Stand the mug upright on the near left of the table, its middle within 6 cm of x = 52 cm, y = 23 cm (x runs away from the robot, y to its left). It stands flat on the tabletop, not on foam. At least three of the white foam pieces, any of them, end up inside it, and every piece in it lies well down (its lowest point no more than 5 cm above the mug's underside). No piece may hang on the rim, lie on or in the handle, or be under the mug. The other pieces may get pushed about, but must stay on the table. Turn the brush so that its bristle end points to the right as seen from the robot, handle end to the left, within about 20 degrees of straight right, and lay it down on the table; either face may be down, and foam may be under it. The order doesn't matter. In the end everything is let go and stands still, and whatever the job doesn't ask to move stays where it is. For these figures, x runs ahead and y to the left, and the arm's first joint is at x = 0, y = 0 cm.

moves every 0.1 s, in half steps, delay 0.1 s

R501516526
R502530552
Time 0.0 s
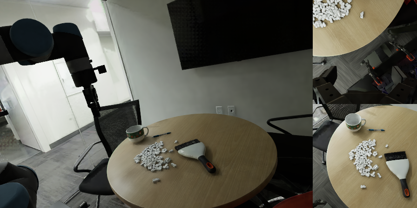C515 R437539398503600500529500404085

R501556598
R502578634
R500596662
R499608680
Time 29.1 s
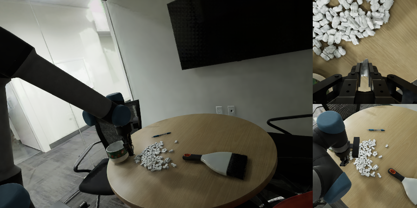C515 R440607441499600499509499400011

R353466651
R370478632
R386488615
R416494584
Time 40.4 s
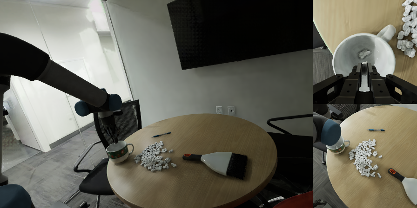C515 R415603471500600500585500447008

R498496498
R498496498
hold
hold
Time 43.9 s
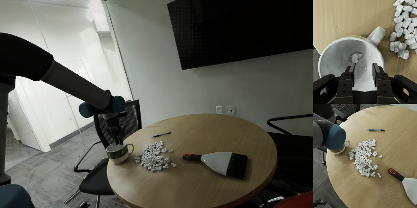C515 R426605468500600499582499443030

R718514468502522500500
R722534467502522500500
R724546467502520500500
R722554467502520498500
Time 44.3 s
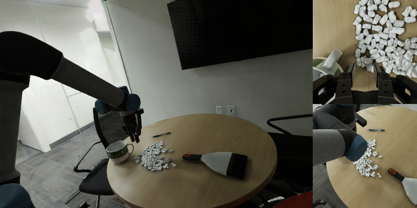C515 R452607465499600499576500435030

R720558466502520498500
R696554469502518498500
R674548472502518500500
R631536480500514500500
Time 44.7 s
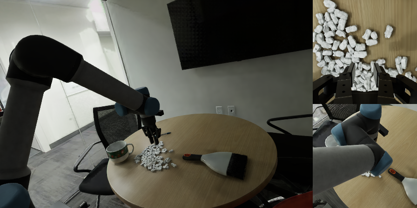C515 R474613461500600500572500430030

R597524485500510500500
R561514491
R536508496
R520502499
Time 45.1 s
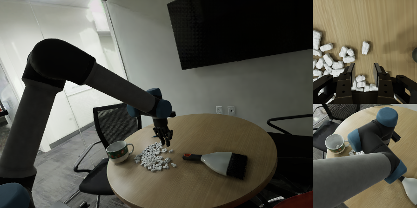C515 R487617459500600499568500427030

R510500500
R506498500
R504498500
R504498500
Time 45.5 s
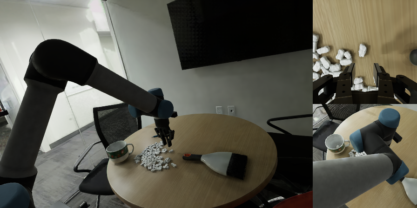C515 R489617459500600500568500426030

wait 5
R508516510500518500500
R517532521500536500500
R521550527500548500500
R525562531500552500500
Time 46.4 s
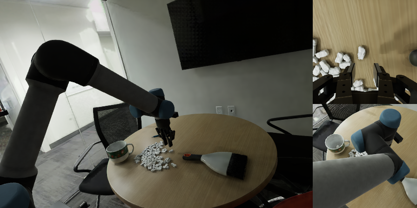C515 R490619460500600499561500421030

R517562525500540500500
R511558519500526500500
R506544510500514500500
R502534506502508500500
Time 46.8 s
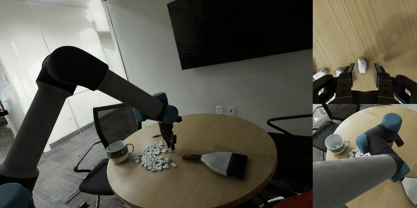C515 R492625462499600499549500413030

R500522504
R498514504
R498508502
R496506500
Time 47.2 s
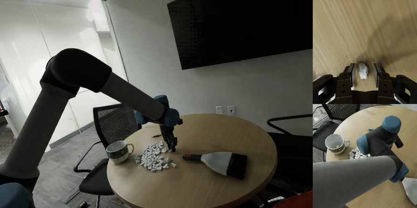C515 R493629463500600500547500412030

R496504500
hold
R498500500498500500470
R500500500498500500470
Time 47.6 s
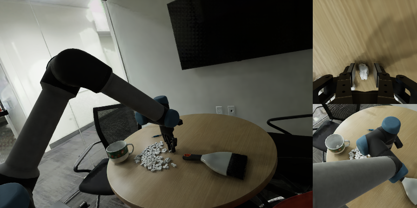C515 R492629463500600500546501411030

R500500500498498500470
hold
R502498502500498498481
R502498502500500498490
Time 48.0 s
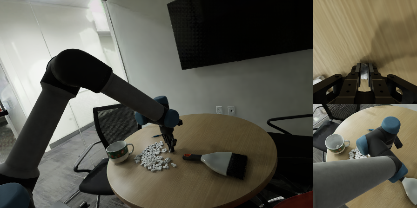C515 R492629463499600500546500411010

R502498502500500498491
R502498502500500500491
R502498500500500500491
R502472500
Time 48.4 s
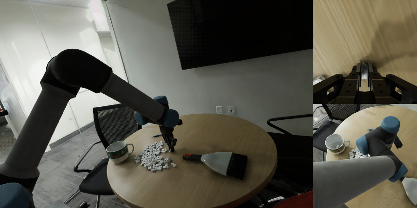C515 R492629463500600499547499412009

R500444500
R458424504
R414408508
R361406513
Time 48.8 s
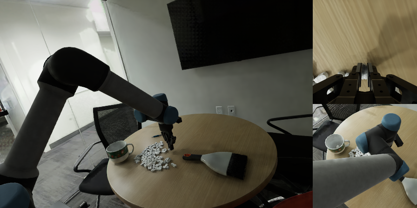C515 R490623464500600499547499412009

R323408516
R297412518
R283414518
R275422517
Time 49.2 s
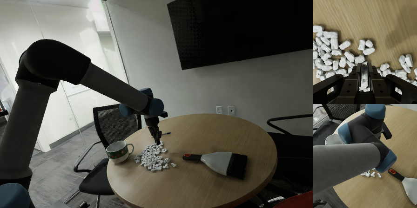C515 R469613466500600499547499412009

R271428517
R267442517
R265454517
R287468516
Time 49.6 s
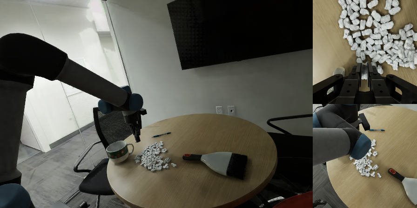C515 R441605469500600499547499412009

R309480513
R355488507
R394492505
R432494501
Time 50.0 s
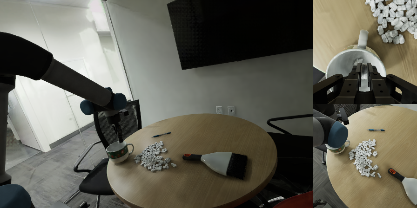C515 R422603471500600499547499412009

R460496498
R478496497
R488498497
R494498498
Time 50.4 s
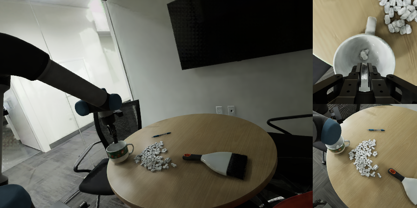C515 R416602471500600499547499412009

R496498498
R498498498
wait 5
R500534500
R500568498
R500598498
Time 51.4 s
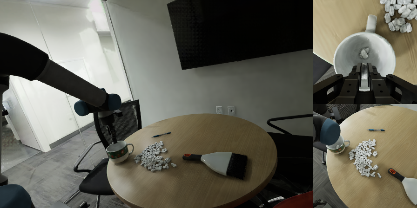C515 R415603471500600500547500412009

R500618498
R500602498
R500582498
R500554498500500500514
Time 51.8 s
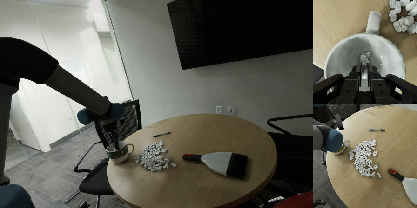C515 R415616471500600500547500412009

R500534498500500500511
R500522498500500500511
R500514498500500500511
R500510498500500500506
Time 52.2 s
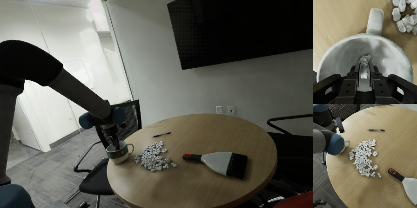C515 R415619471500600500547500412021

R500508498
R500504498
hold
hold
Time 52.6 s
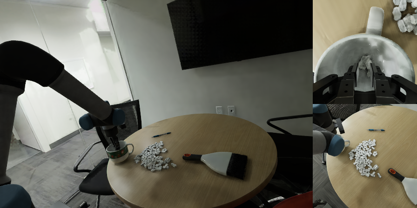C515 R415620470500600500547500412020

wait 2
R500470500
R500442502
R500396502500500500540
R502358504500500500540
R502352504500500500540
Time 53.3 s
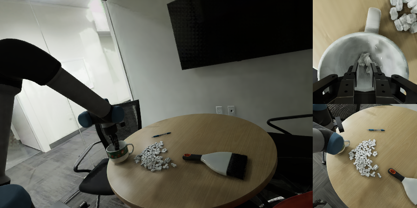C515 R415613470500600499547500411020

R502356504500500500540
R502386504502500500540
R502414504502500500539
R502442504502500500525
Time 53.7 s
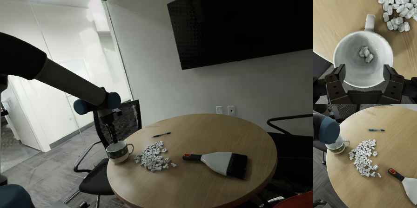C515 R415598470500600499546499411060

R502462504502500498525
R502476504502500498518
R502484504502500498506
R500488504
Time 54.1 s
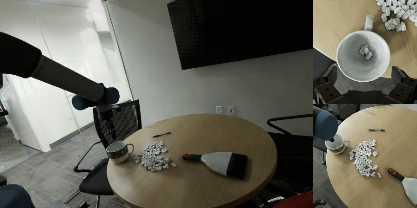C515 R415595470500600499546499411084

R500488504
R500490504
R500492504
R500496502
